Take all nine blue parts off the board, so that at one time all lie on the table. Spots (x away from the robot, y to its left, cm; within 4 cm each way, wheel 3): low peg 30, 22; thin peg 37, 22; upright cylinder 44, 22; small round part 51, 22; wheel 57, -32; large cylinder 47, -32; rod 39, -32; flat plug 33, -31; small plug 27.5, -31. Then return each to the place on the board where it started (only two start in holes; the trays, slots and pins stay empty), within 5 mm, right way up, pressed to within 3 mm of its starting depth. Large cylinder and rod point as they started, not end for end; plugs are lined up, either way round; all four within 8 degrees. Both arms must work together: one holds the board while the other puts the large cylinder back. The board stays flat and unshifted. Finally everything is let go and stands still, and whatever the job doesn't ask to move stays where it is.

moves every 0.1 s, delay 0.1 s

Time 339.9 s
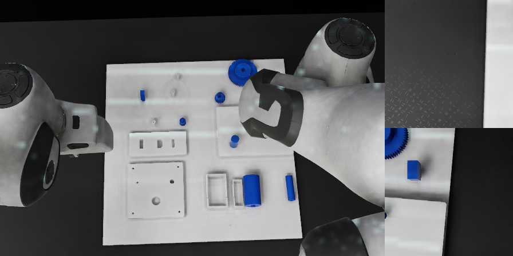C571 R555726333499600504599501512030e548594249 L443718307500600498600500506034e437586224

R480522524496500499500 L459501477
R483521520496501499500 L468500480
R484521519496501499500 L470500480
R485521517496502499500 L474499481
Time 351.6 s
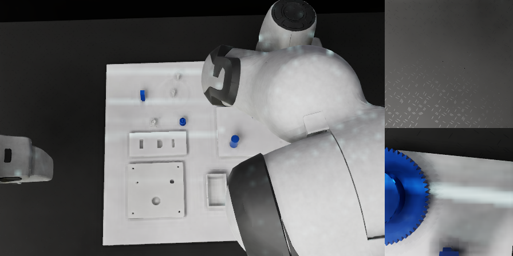C571 R543746351500600500599500513011e537613269 L419721296500600500600500505034e431585218

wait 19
R500499499500501500519
R500499499500501500519
R500499499500500500515
hold
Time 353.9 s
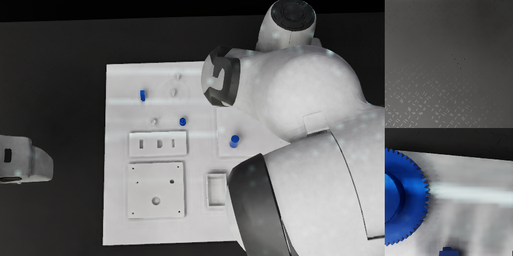C571 R543746351501600500599499512030e537613269 L419721296500600500600500505034e431585218

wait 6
R499491499
R499483499
R491469494
R484458489500501500500
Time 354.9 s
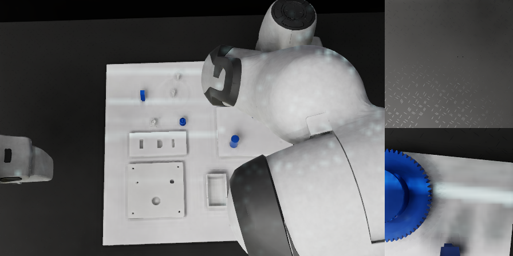C571 R542743351500600500599500513030e538611267 L419721296500600500600500505034e431585218

R469450480500503500500
R458448471500504500500
R449449465500504500500
R447451461500504500500
